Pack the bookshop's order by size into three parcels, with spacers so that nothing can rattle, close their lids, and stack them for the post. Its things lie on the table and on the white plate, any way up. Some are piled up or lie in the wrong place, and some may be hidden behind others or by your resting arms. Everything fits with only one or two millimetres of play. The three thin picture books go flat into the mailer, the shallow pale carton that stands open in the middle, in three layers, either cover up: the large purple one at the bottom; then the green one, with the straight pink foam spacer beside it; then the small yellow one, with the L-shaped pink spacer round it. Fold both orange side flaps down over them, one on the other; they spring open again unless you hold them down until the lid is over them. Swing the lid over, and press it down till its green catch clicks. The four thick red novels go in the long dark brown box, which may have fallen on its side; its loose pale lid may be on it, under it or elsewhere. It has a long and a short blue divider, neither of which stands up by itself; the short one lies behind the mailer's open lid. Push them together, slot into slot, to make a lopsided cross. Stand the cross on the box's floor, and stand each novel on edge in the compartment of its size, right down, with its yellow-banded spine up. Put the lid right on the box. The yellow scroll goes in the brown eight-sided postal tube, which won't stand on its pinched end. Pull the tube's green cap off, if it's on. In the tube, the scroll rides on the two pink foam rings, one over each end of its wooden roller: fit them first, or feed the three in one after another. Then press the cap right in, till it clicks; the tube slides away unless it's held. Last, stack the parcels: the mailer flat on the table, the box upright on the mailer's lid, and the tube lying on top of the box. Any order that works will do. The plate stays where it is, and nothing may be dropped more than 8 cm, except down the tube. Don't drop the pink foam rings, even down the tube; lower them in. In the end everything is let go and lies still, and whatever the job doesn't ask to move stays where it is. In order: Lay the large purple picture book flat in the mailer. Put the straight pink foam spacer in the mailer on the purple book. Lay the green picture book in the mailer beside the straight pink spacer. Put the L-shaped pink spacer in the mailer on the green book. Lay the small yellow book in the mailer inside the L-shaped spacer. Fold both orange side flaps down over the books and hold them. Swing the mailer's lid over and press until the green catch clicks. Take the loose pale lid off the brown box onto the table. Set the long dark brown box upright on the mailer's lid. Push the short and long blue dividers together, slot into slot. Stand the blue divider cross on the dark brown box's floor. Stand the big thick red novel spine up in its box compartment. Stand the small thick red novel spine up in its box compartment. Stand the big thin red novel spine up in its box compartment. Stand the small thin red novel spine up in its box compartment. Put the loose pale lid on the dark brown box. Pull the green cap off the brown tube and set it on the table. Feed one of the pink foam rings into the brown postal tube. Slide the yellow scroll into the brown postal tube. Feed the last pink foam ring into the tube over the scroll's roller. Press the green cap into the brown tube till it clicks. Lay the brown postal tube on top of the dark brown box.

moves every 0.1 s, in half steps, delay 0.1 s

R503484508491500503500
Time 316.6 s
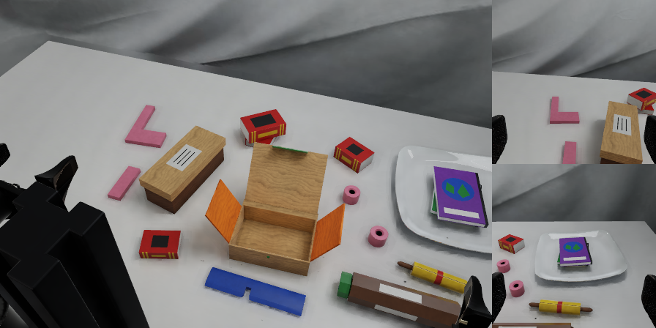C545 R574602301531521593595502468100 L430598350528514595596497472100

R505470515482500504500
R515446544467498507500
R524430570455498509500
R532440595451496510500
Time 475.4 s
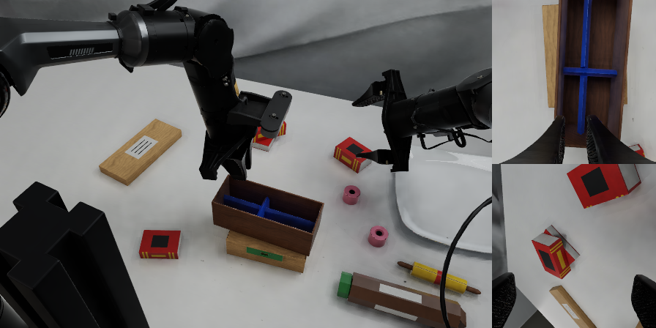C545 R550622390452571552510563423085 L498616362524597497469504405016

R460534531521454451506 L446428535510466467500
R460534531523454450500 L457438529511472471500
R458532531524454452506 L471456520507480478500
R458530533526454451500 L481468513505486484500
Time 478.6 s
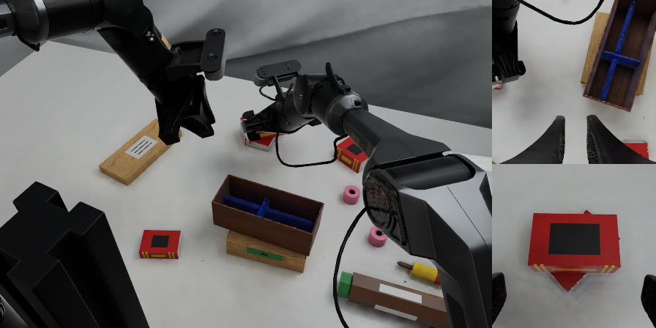C545 R513634410476577560593500537099 L487601369543590510493514401016

hold
R493520515
R486540532
R486550534
R489550525496502499500
R496536512494504500500
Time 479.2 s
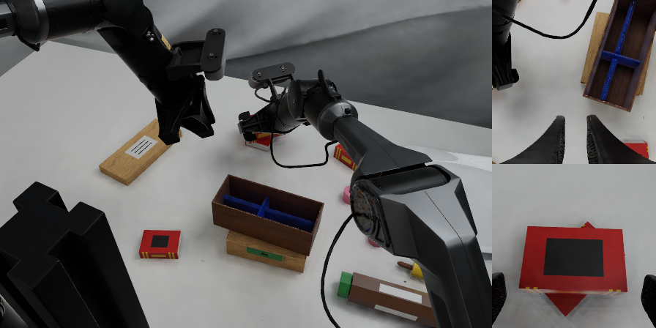C545 R511639416476575562593498538099 L487601369543590510493514401016

R498520505494504502500
R500508500
R501502497
R501502496
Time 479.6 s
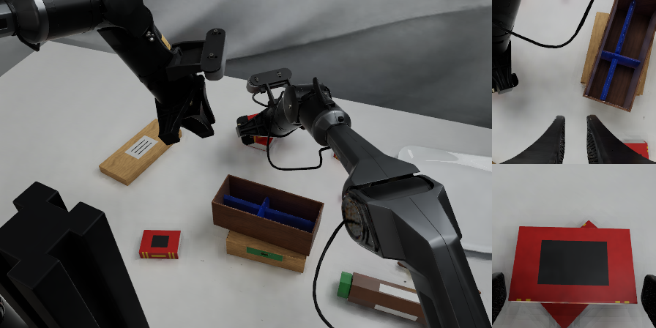C545 R511643418477576561593499537099 L487601369543590510493514401016

R502504493
R502506493
R502504493
R502504495
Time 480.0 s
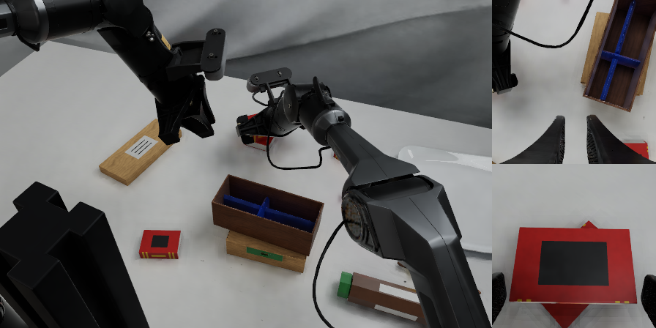C545 R511642418477576561593499537099 L487601369543590510493514401016

R501504497
hold
hold
R500498500500500500494
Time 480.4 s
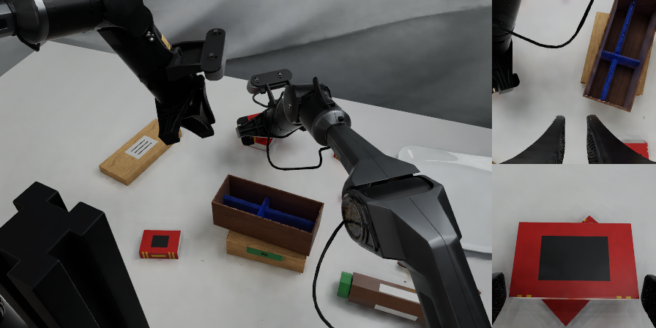C545 R511643417477577560593500536099 L487601369543590510493514401016

R500498500500500500494
hold
hold
hold
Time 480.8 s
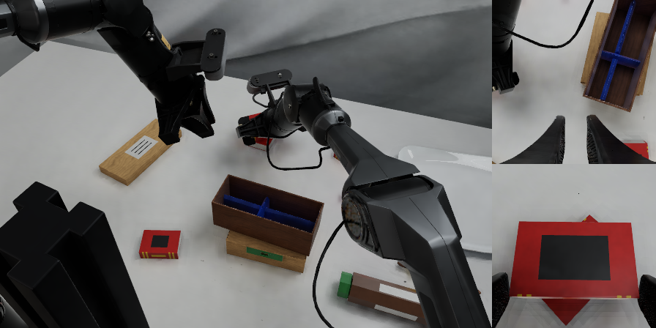C545 R511643417477577560593500536094 L487601369543590510493514401016

hold
R501498502502500499479
R501498502502500499479
R501498502502500499489
R501498502500500500490
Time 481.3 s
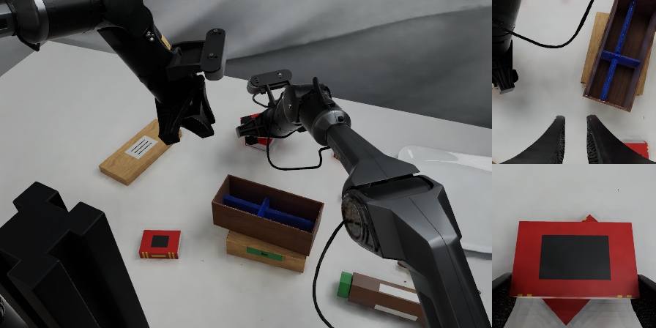C545 R511643417477577560593500536084 L487601369543590510493514401016

R501498502500500500490
hold
hold
hold
hold
